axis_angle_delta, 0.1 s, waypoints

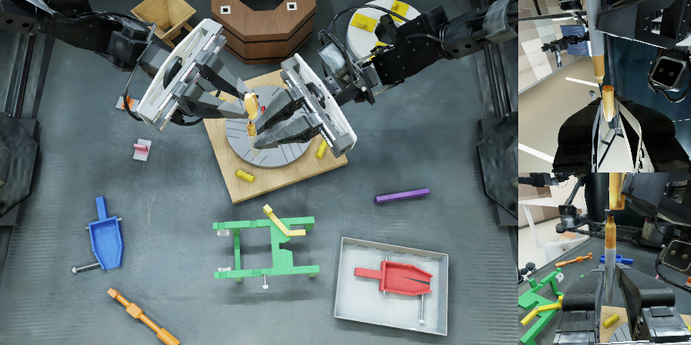R -3 -3 163, -51 86 1, 86 51 0, 11. L 4 13 244, -52 -85 5, 85 -52 6, 12. Camera -247 -8 722, 33 1 -94, 0 -100 0

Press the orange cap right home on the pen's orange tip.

right position: 0.1 0.1 0.0; rotation: -0.67 -0.41 0.62 0.7; gripper: 0.0
left position: -0.2 0.2 -2.0; rotation: 0.28 -0.80 -0.53 0.6; gripper: 0.0
